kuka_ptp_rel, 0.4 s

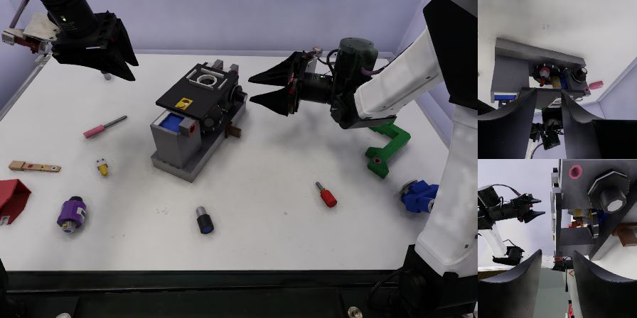R joints 8 115 52 55 -61 83, 395 -86 141, 36 93 -7, -2 -6 -100, 43. L joints -12 112 111 -78 5 -100, 400 169 183, 18 -12 -98, 98 -3 19, 34. Camera -85 -25 483, 64 -4 -76, -3 -100 3

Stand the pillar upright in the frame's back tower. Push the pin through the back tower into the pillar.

R: PTP_REL {A1 -5.61, A2 -4.31, A3 3.90, A4 -18.96, A5 4.32, A6 -8.06}
R: GRIP(44.0)
L: PTP_REL {A1 7.51, A2 -4.74, A3 -11.04, A4 4.88, A5 2.33, A6 -3.44}
L: GRIP(35.0)
